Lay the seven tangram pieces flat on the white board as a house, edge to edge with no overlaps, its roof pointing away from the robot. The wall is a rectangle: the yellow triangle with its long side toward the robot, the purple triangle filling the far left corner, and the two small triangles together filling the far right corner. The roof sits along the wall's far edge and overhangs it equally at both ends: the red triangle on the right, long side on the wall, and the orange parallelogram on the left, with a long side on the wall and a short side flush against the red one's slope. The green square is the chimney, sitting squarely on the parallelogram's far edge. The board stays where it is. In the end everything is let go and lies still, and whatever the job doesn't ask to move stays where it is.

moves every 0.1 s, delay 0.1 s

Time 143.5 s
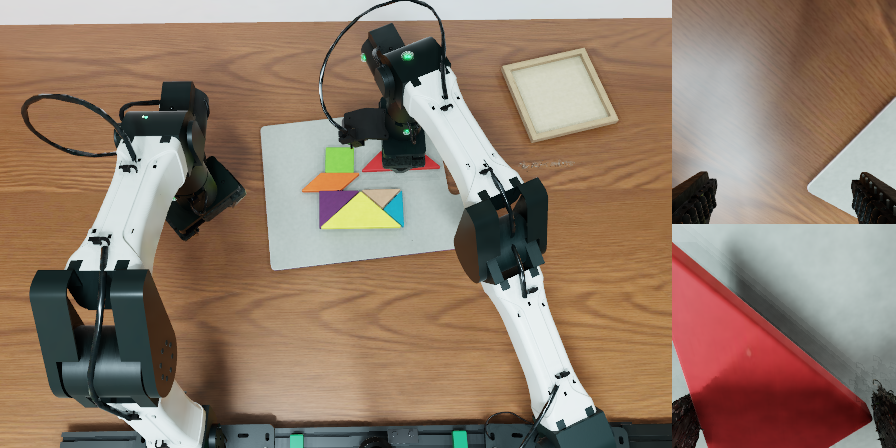C570 R524718361499600504497496600067 L451702325500600500575501566054

R500514496496502499490
R499514497497502499490
R499514498497502500490
R500514497497501499490
R500513497497501499490
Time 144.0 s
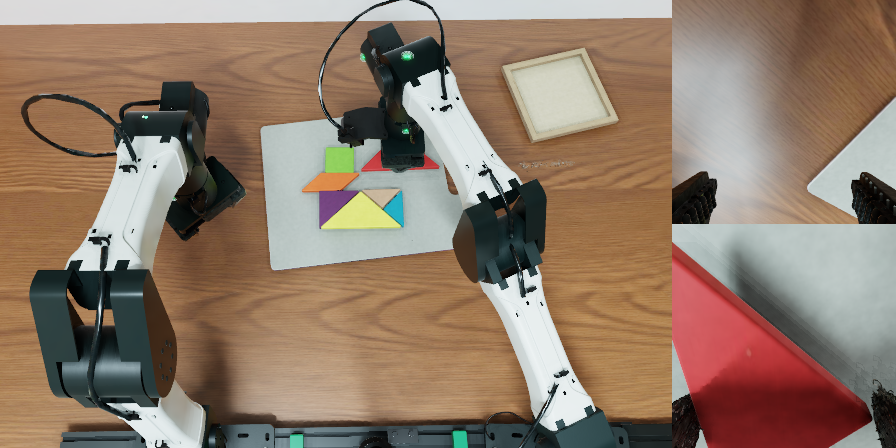C570 R524719360500600503497497600067 L451702325500600500575501566054

R499509498
R499502499
R499498500
R500498499
R500498501
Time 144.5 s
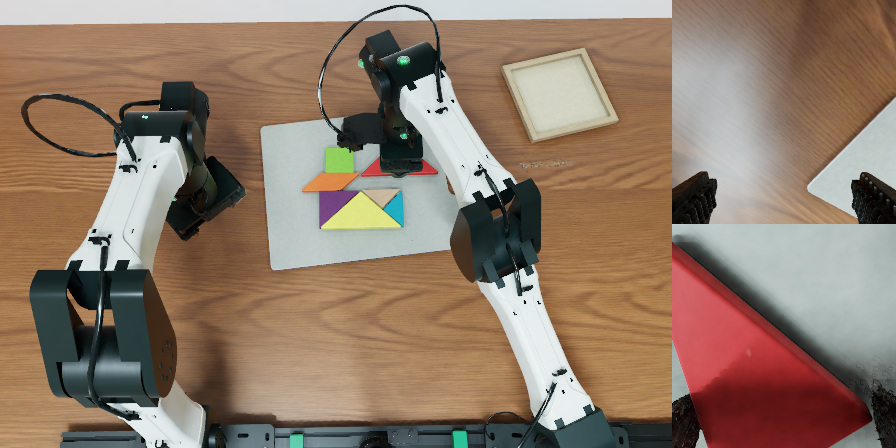C570 R524722360501600502498498600067 L451702325500600500575501566054

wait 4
R500499500500500501516
R500499500500500501516
R500499499500500500511
R501499498
R502499498
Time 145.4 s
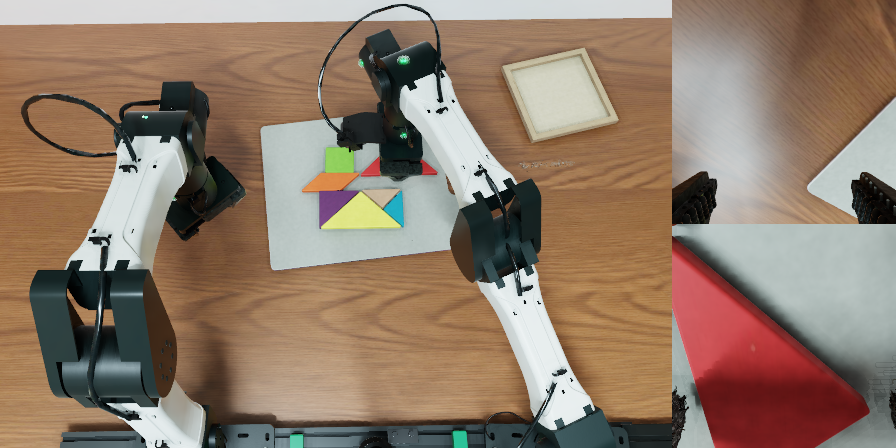C570 R524722360500600501498499600082 L451702325500600499575501566054

R501499499
R500491502502500501500
R499486503503500501500
R498476505505500502500
R497466507507500503500
